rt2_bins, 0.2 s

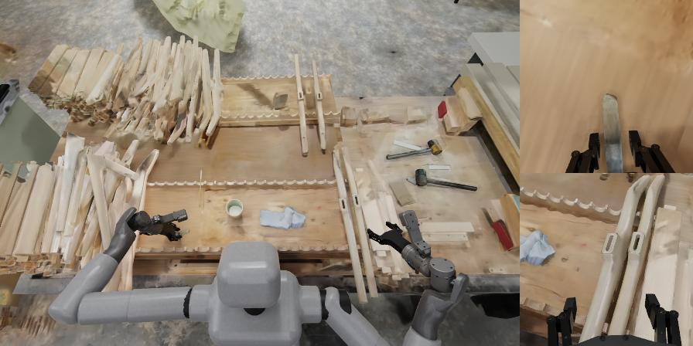R 257 -441 268, 75 29 -60, 35 -94 -1, 72. L 316 368 22, 15 -34 -93, -91 -42 1, 32. Camera -88 -28 1207, 52 2 -85, 1 -100 -2

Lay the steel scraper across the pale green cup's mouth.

0 128 128 128 128 128 128 0 128 128 126 128 128 128 143
